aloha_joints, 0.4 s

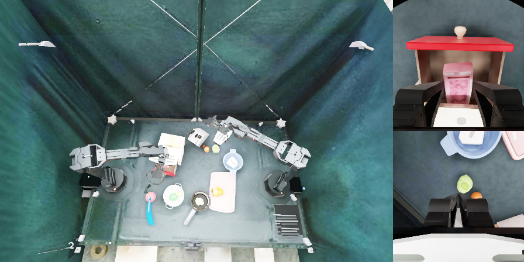R joints -36 7 1 0 83 1, 217 -144 151, 0 -1 -100, -82 57 0, 0. L joints 18 -5 31 1 63 117, 99 172 73, 2 -4 -100, 16 99 -3, 37. Camera -239 21 1207, 43 -1 -90, 3 -100 3
[0.316, -0.094, 0.538, 0.013, 1.095, 2.034, 0.67, -0.631, 0.126, 0.020, -0.004, 1.440, 0.013, 0.00]

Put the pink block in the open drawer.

[0.165, -0.083, 0.660, 0.288, 0.943, 1.739, 0.34, -0.631, 0.126, 0.020, -0.004, 1.440, 0.013, 0.00]
